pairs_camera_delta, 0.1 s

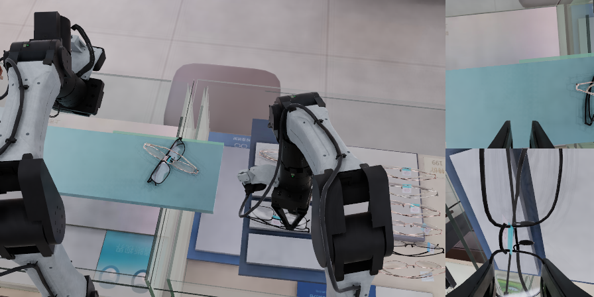R 134 135 975, 2 81 58, 32 -55 77, 36. L -265 -84 989, 8 20 98, 98 19 -12, 16. Camera 976, 0 -54 -84

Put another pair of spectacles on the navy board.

R: position x=+11 y=+22 z=-12 rotation rx=-6.5 ry=-10.4 rz=-2.4 grip=-5 | L: position x=+0 y=+0 z=+0 grip=+1
